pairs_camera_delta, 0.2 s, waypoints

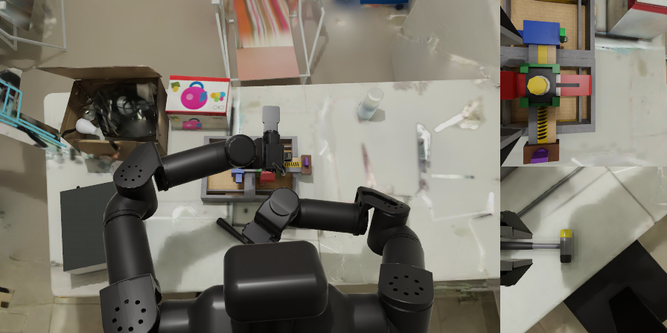R 32 250 1162, 2 34 94, -62 74 -26, 24. L 57 -25 1207, 2 7 100, 100 2 -2, 90. Camera 1308, -1 -33 -94

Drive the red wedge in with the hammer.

R: position x=+3 y=-1 z=+1 rotation rx=+0.3 ry=+0.4 rz=+0.0 grip=+1 | L: position x=+0 y=+0 z=+0 rotation rx=+0.0 ry=-0.1 rz=+0.0
